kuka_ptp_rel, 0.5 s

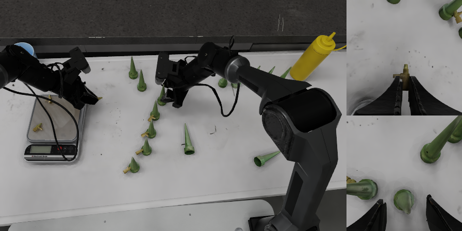R joints 19 120 -82 35 46 -83, 403 -63 60, 12 47 -87, 98 -17 4, 44. L joints -2 116 -75 -43 60 79, 384 149 66, 3 -59 -81, -87 -41 27, 7. Camera 2 5 718, 44 -11 -89, -8 -99 9

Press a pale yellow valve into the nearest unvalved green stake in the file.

R: PTP_REL {A1 -2.89, A2 5.59, A3 -7.04, A4 2.06, A5 8.78, A6 -13.06}
R: GRIP(33.7)
L: GRIP(0.0)
